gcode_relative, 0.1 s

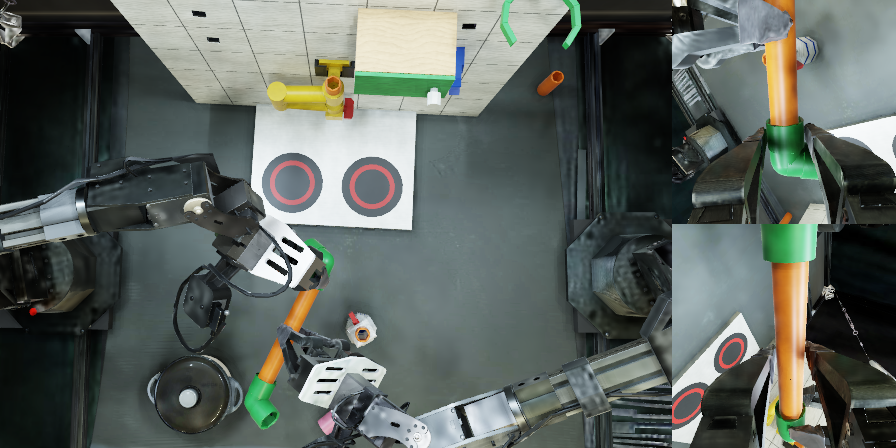R -77 63 227, 42 71 -57, 16 56 82, 21. L -3 37 240, -39 -44 -81, 41 70 -58, 29. Camera -2 0 949, 9 1 -100, 1 -100 -1

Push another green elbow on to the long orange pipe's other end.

T1 G91 G1 X-1.5 Y-0.2 Z-0.4 A0.1 B-0.1 C0.6 S0.0
T2 G91 G1 X0.3 Y-0.4 Z0.1 A0.0 B0.0 C0.0 S41.6
